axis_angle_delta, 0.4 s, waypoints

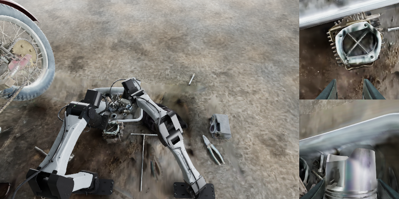R 526 116 93, 61 29 -74, -3 -92 -39, 51. L 254 212 214, 23 -3 -97, -15 -99 0, 28. Camera -89 -40 972, 55 3 -84, 4 -100 -1

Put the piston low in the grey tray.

right position: 0.1 1.6 0.5; rotation: 0.24 -0.45 0.86 4.3; gripper: 0.9
left position: 0.0 0.0 0.0; gripper: 2.8
